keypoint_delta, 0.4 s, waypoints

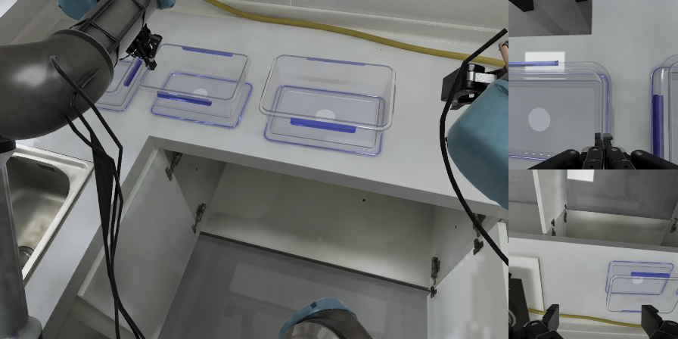R 270 395 348, 9 87 49, -98 0 19, 87. L -326 709 827, 15 99 -5, -95 15 27, 3. Camera 813, -6 83 56, 100 7 0

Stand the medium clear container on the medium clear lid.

R500500500504500499496500501 L501507500504499499496501501
